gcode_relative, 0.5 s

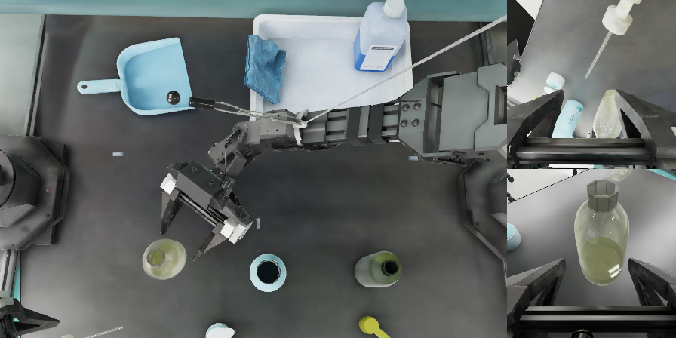R -84 131 59, -74 53 -41, 59 81 -2, 62. L -238 296 108, 3 -56 -83, 76 55 -35, 51. Camera -160 5 803, 26 1 -97, 2 -100 -1

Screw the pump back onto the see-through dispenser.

T1 G91 G1 X0.3 Y-0.2 Z0.8 A0.0 B0.0 C0.0 S63.0
T2 G91 G1 X-14.3 Y28.9 Z-27.1 A1.2 B-11.3 C-7.2 S50.6
